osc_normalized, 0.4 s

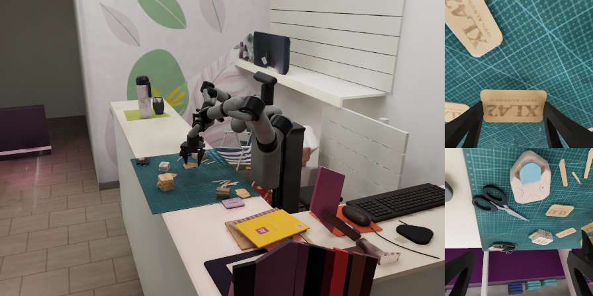R 256 -214 150, 47 17 -87, -16 98 10, 89. L 354 -6 53, 4 -1 -100, -83 56 -4, 57. Camera 836 1696 771, -33 -88 -34, -94 35 0

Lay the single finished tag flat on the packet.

[0.000, 0.000, 0.000, 0.000, 0.000, 0.000, -0.99, 0.346, -0.038, 0.053, 0.003, -0.026, -0.133, -0.11]
